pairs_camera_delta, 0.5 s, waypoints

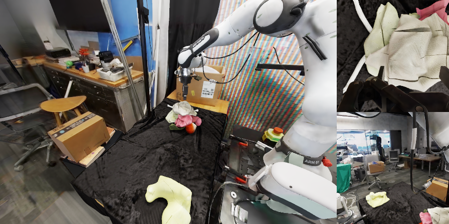R 118 -100 923, -4 93 36, -4 36 -93, 88. Camera 616, 2 -82 -57

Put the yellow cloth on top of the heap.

position x=-29 y=+103 z=-194 rotation rx=+3.4 ry=+9.0 rz=+4.7 grip=-1
